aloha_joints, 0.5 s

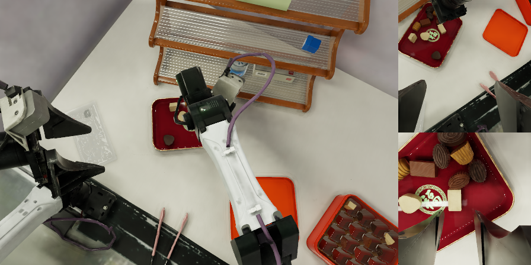R joints 53 140 130 -61 20 48, 358 87 74, 46 2 -89, -1 -100 -2, 37. L joints -2 35 69 -68 35 5, 135 213 319, 70 -56 -44, -50 -83 24, 86. Camera 150 -2 761, 23 14 -96, 51 -86 0
[-0.032, 0.612, 1.204, -1.180, 0.612, 0.092, 1.00, 0.919, 2.449, 2.271, -1.067, 0.357, 0.836, 0.43]

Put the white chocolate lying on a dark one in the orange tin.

[-0.032, 0.612, 1.204, -1.180, 0.612, 0.092, 1.00, 0.942, 2.487, 2.307, -1.059, 0.389, 0.851, 0.43]
